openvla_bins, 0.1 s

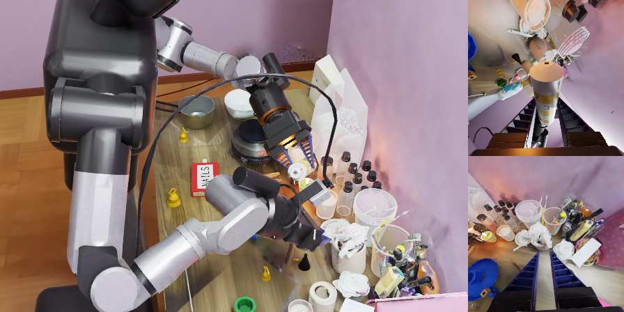R 196 170 1217, 71 23 67, 44 60 -67, 24. L 166 32 1329, 42 84 -35, 80 -52 -29, 40. Camera 1110, 0 -74 -67

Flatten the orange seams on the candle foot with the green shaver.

119 132 128 129 133 125 59 128 128 128 128 128 128 0
